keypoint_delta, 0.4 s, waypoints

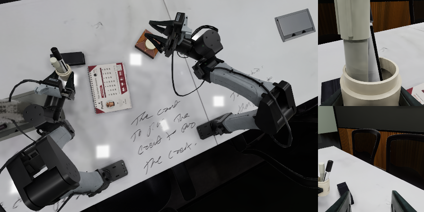R 93 519 282, -95 -4 31, 30 4 95, 43. L -204 681 164, 21 10 97, 98 -2 -21, 49. Camera 775, 22 97 7, 97 -22 0

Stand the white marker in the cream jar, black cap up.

R500500500499500496501501504 L495550491464506506547505490
